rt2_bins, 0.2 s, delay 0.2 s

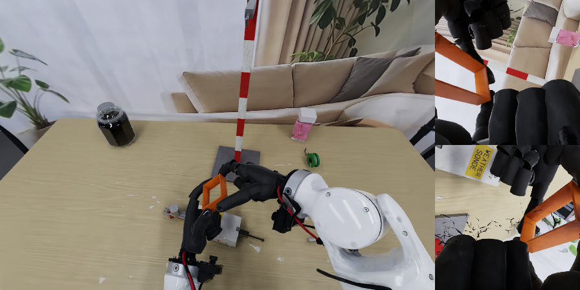R 380 -30 209, -17 91 -37, -93 -3 36, 78, tips -21 -91 213, -4 -196 208, -4 -128 129, 4 -129 100, 23 -132 101. L 375 -8 194, 30 -56 77, 94 2 -35, 78, tips -49 105 200, -31 208 197, -21 139 96, -6 135 87, 10 128 81. Camera 161 -12 621, 68 1 -74, 0 -100 -1

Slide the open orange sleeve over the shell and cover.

0 128 128 128 128 128 128 166 128 128 128 128 128 128 128 128 128 128 128 128 128 128 128 128 128 128 128 128 128 17 128 128 128 128 128 128 128 128 128 128 128 128 128 128 128
